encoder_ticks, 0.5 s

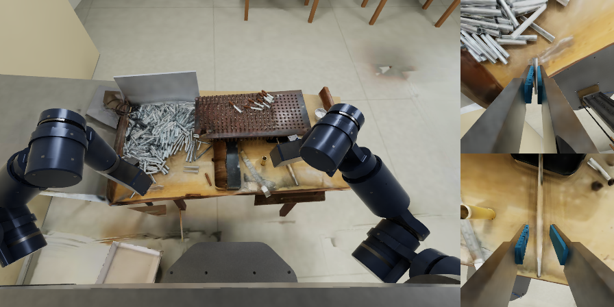R joints 129 -103 45 90 13 -113 -143, 477 -183 23, 24 7 -97, 27 -96 0, 29. L joints -114 -80 152 -127 -30 124 -51, 388 269 37, 4 -1 -100, -45 -89 0, 5. Torso joints 529. Base. Head 0 60. Camera 156 1 629, 50 0 -87, 0 -100 0
3517,874,2557,3072,2198,757,415,29,748,1141,3773,607,1705,3460,1470,5,529,0,0,2048,2048,2731

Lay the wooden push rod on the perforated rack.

3513,877,2556,3069,2194,765,417,0,546,1023,3758,762,1593,3445,1457,0,529,0,0,2048,2048,2731
